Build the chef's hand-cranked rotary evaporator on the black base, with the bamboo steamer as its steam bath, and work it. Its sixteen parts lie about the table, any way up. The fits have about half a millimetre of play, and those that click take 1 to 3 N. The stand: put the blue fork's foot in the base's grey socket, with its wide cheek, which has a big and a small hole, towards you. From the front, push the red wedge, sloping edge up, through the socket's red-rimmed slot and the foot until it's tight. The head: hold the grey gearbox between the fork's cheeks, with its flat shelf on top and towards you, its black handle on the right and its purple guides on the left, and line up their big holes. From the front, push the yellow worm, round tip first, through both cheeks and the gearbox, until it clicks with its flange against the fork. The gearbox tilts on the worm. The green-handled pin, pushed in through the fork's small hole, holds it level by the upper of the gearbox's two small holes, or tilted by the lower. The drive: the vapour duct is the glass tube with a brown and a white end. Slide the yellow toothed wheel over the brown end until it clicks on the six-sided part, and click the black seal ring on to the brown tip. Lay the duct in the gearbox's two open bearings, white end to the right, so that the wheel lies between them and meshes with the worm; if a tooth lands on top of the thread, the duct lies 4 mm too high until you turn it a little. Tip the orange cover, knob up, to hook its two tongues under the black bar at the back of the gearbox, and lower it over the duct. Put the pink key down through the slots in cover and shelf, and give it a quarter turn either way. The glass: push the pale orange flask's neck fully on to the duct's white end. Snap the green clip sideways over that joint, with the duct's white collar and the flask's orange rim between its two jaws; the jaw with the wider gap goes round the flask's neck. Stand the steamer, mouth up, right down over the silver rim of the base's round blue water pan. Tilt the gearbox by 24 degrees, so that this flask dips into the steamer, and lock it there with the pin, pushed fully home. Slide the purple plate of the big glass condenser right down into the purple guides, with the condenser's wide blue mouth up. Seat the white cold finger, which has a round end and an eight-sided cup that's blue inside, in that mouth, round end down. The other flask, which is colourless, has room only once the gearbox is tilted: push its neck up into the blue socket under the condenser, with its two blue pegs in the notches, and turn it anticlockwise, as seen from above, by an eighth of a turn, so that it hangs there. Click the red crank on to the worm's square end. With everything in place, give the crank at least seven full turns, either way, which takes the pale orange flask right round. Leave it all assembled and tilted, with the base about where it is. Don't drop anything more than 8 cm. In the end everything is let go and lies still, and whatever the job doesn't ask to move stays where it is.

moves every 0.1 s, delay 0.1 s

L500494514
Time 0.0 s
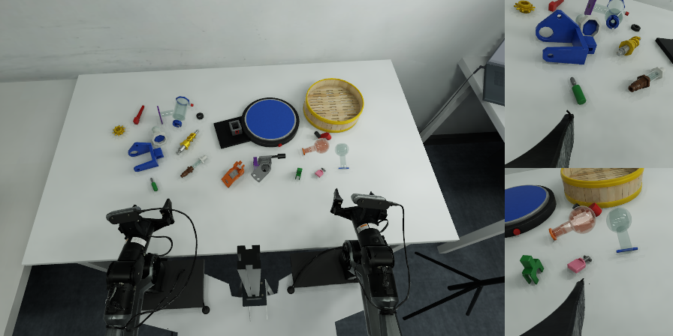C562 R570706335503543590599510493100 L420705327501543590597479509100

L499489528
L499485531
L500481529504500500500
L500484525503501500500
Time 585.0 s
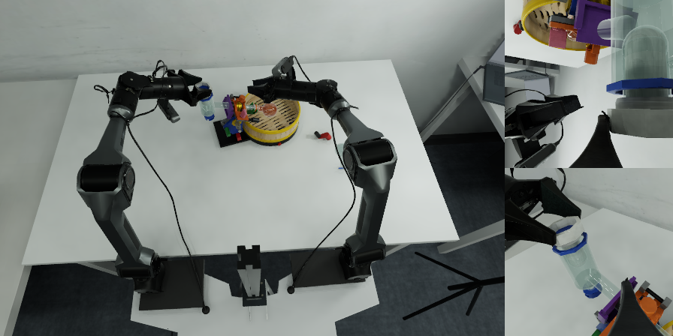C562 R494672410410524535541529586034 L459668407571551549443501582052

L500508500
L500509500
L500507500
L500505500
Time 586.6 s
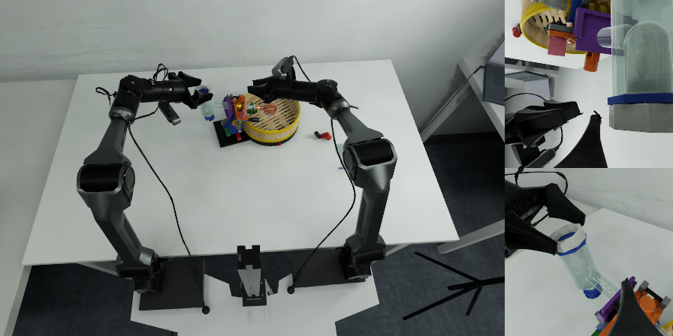C562 R494672410410524535541529586034 L459671407571550549443501582063

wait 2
L497498498
L493495495
L489492492
L487490489
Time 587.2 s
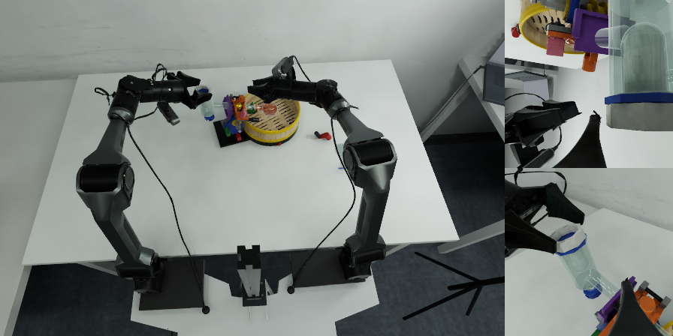C562 R494672410410524535541529586034 L458670407571550550442500582063

L489491489
L494494491
L495495492
L495496492
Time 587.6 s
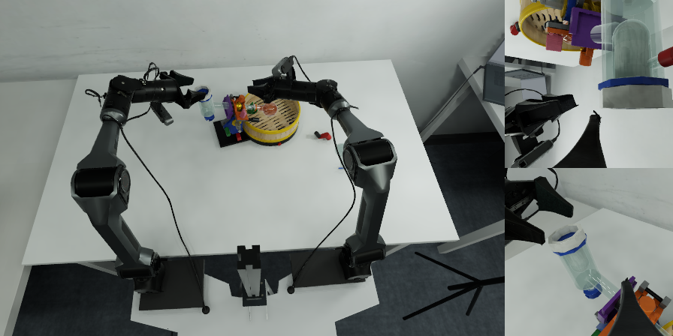C562 R494672410410524535541529586034 L454667405570550551442500581063

L494496491
L494495491
L494495492
L495496492
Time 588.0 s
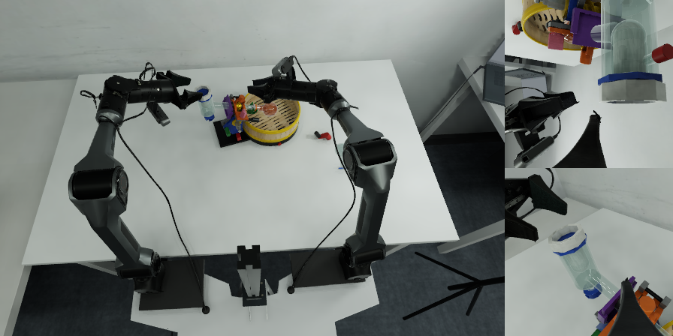C562 R494672410410524535541529586034 L452666403570550551442500581063

L498498494
L500499495
L501500495
L500500496
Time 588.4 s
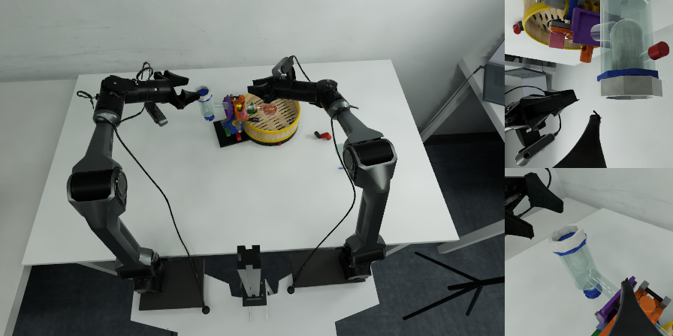C562 R494672410410524535541529586034 L451665403571550551442500581063

L500500496
L500500497
L500500498
hold
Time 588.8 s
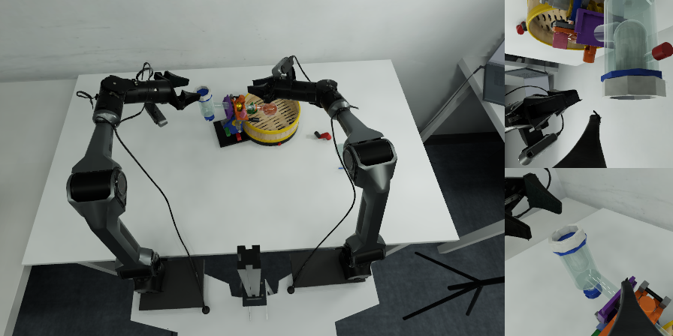C562 R494672410410524535541529586034 L451665402571550550443501582063

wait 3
R506501496497503498500
R512503492494506497500
R521505484489510494500
R526508477485513492500
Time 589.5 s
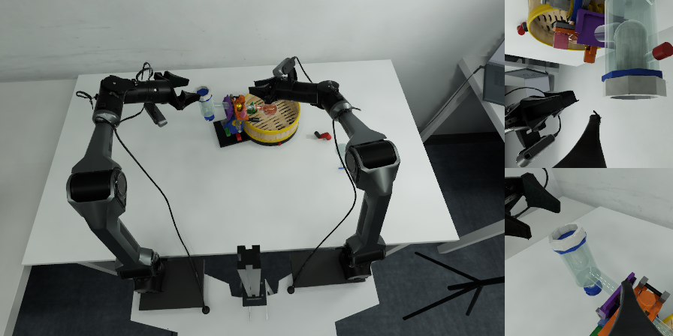C562 R497671407412528538546532583034 L451665402571550549443500582063

R530510472484515492500
R533512471485517492500
R526510480489513494500
R527511481491513495500
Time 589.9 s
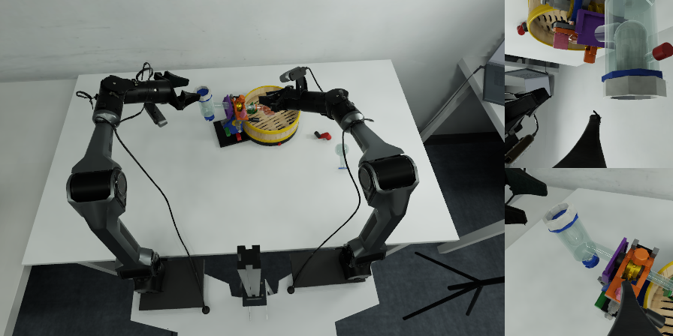C562 R505673399420541545560539570034 L451665402571550549443500582063

R530512478491514495500
R528511479491513495500
R529511479492514495500
R531513477493515495500
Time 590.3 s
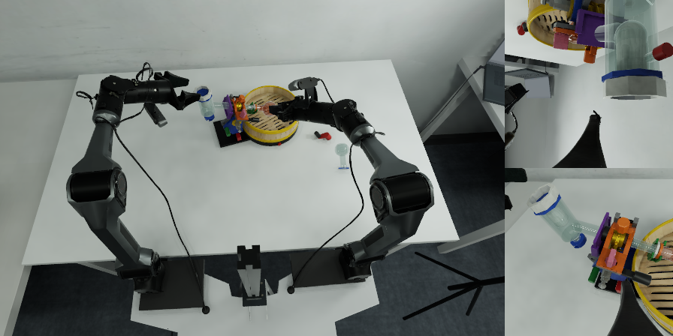C562 R513675390430550551571541557034 L451665402571550549443500582063

R531513477494515496500
R532513476495516496500
R533514475495517497500
R534514474495517497500
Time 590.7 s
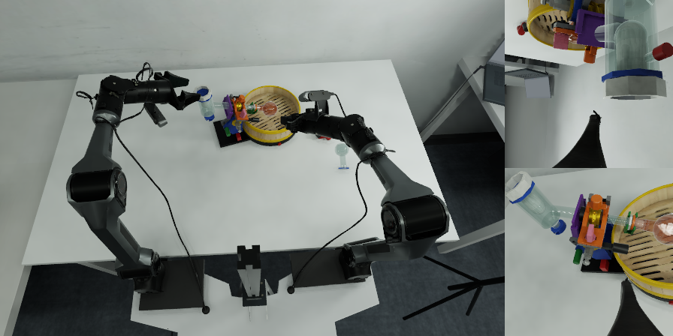C562 R523678381441555559581541542034 L451665402571550549443500582063

R534515474497517497500
R534515474498517497500
R534515474499517498500
R533516473500517499500
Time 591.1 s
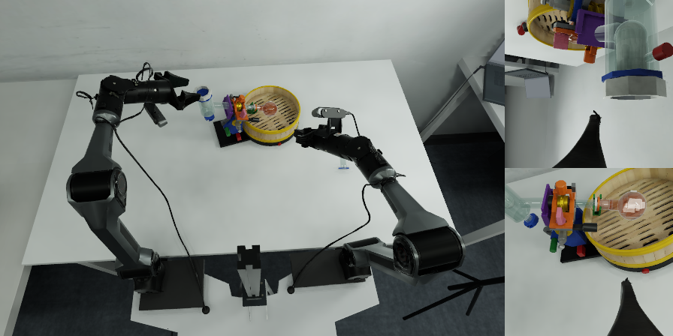C562 R533683371453558566588540526034 L451665402571550549443500582063

R533517473501517499500
R533517474501517499500
R535519479502516497500
R537521484503516496500
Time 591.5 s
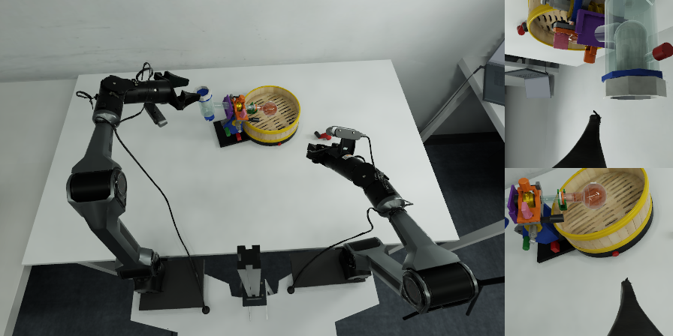C562 R544688362466558574591540510034 L451665402571550549443500582063

R536521489504515495500
R538520499503514491500
R539520508502512488500
R538518512502511487500
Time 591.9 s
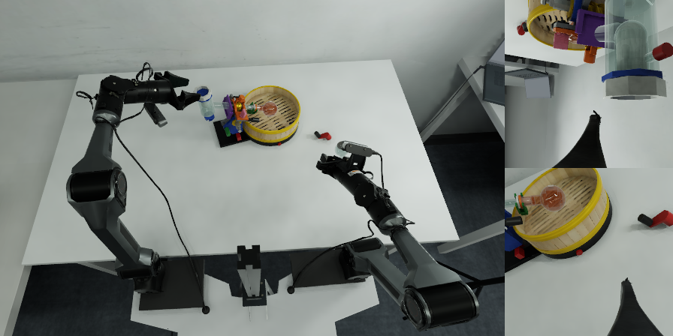C562 R555695360482557580594533498034 L451665402571550549443500582063

R538521513501509485500
R539524513500508484500
R536523512500506484500
R535525510501504483500
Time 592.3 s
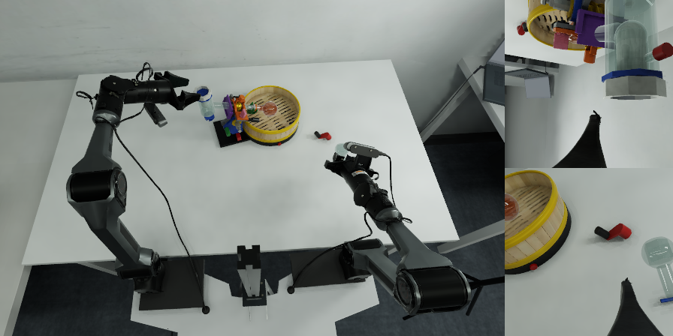C562 R565701363497558582597520489034 L451665402571550549443500582063

R533527509501502484500
R527524508501500486500
R518524506502497489500
R511524504502495492500
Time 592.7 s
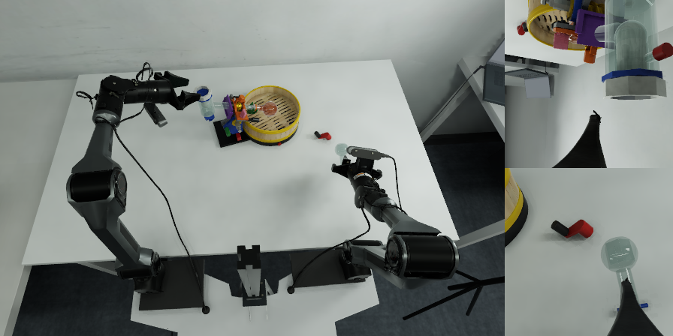C562 R576711366510557582599502487034 L451665402571550549443500582063

R507523502502494494500
R501519501502493497500
R497516500502493500500
R494514499501494502500
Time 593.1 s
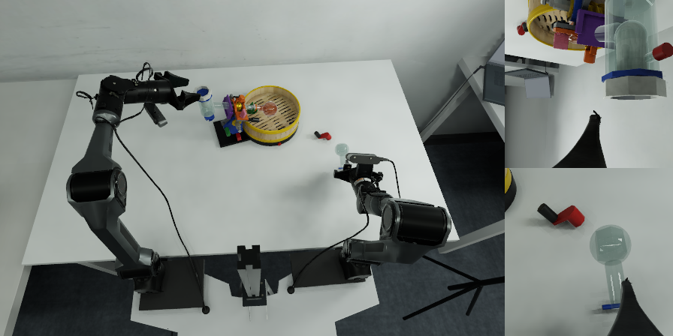C562 R578717366508555583600497492034 L451665402571550549443500582063

R493512499501495502500
R495508500500496502500
R495507499500497502500
R494508498500497503500
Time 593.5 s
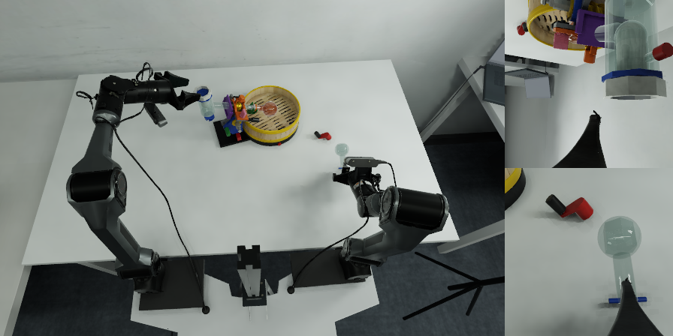C562 R577719366504554584600498497034 L451665402571550549443500582063

R493509497500496503500
R493509497500496503500
R494507499500497503500
R496505499
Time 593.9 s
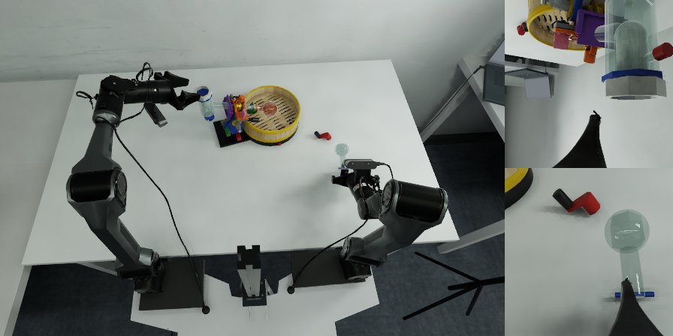C562 R575721365500554584600499500034 L451665402571550549443500582063

R498503499
R498503499
R498504499
R498503499
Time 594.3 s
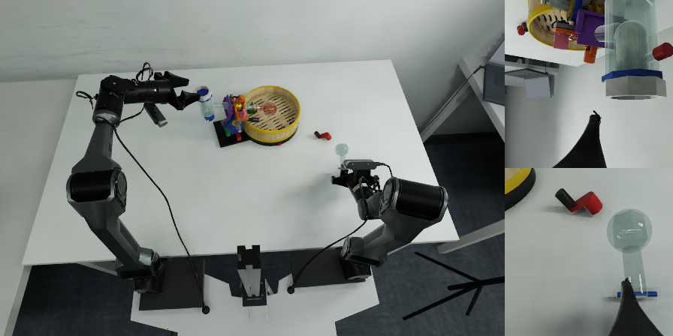C562 R575721365499554584600500501034 L451665402571550549443500582063

R498503499
R499502500
hold
hold
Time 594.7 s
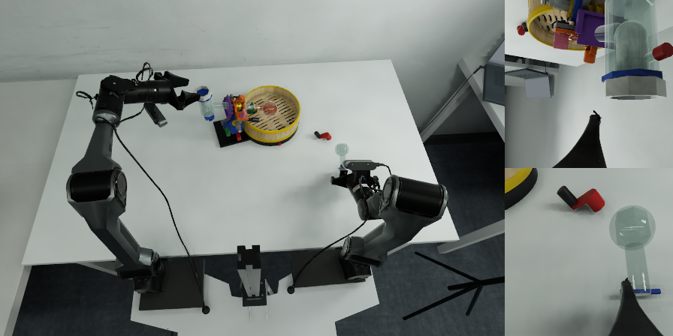C562 R575722365498554584600501501034 L451665402571550549443500582063

hold
hold
R500505509
R500509516
R501509520
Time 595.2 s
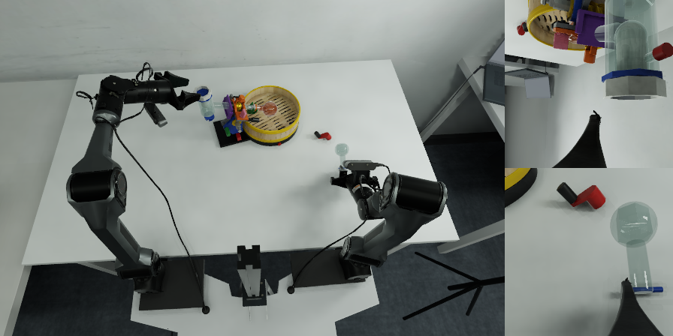C562 R574724366498555583600502501034 L451665402571550549443500582063

R502506520
R502505517
R501504514
R501503513
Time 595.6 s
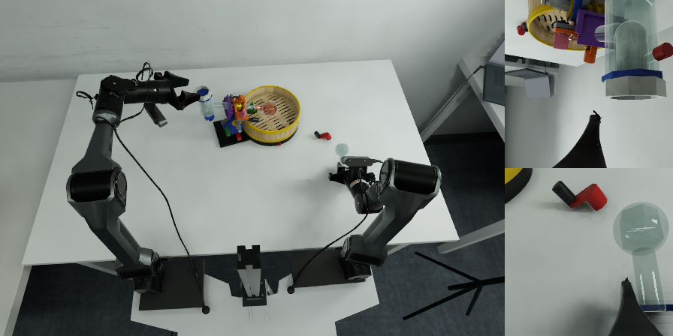C562 R574727371498555583600503501034 L451665402571550549443500582063

R501502512
R502501509
R501501509
R501501509
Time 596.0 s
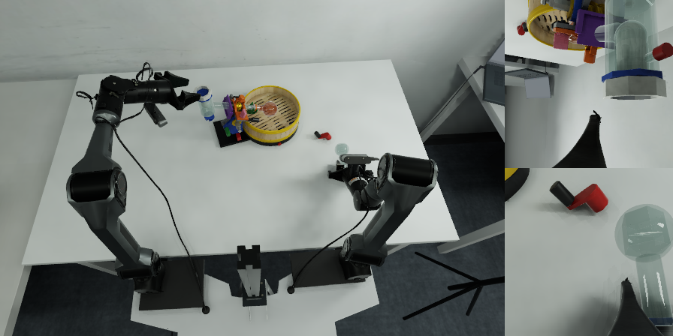C562 R574729373498555583600503501034 L451665402571550549443500582063

R501500509
R501499507
R501499505
R501498503
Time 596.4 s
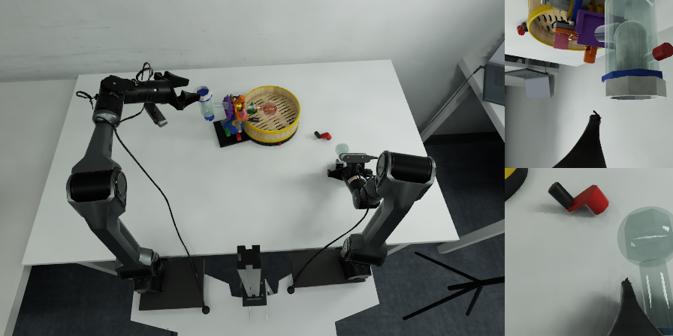C562 R574729375498555583600503501034 L451665402571550549443500582063

R501498503
R501498503
R501498503
R501498503
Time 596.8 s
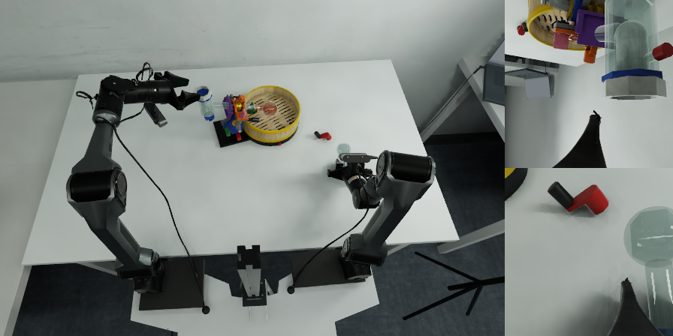C562 R574729375498555584600502501034 L451665402571550549443500582063

R500499502
hold
hold
hold
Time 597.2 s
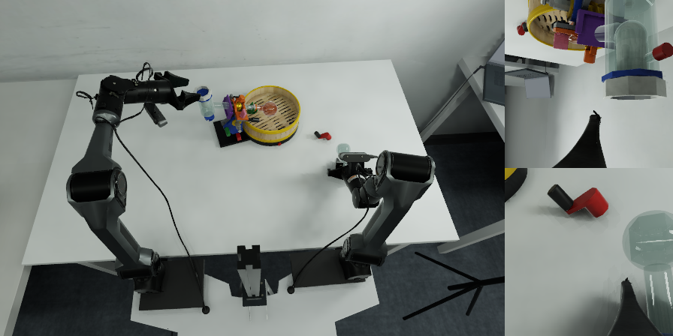C562 R574729375498555584600502501034 L451665402571550549443500582063

hold
hold
R500500500501500500473
R500500500501500500473
R500500500500500500485
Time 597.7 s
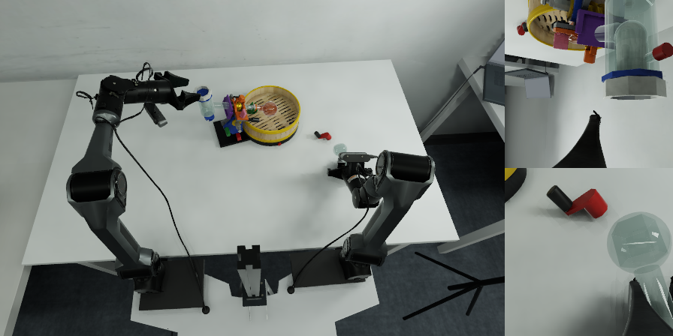C562 R574729376498554584600501501020 L451665402571550549443500582063

R500501499499500500489
R500501499499500500489
R500501499500500500489
R500497498
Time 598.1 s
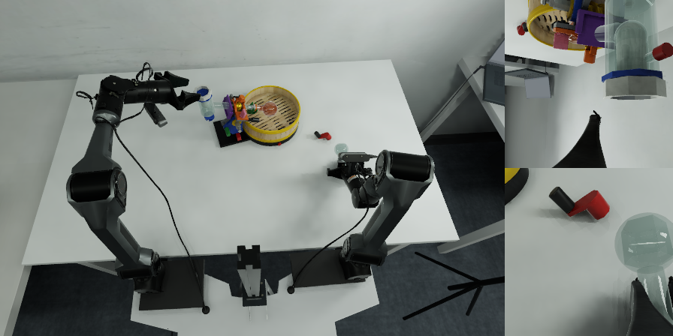C562 R574729376498554584600501501020 L451665402571550549443500582063

R500493499499500500490
R500484498
R500474499
R499477502
R499485503
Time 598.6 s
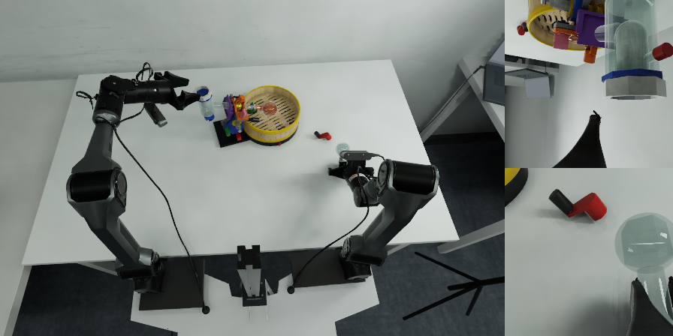C562 R575725374499556583600501501020 L451665402571550549443500582063

R499491504
R499492505
R499491505503499500490
R499491505503499500490
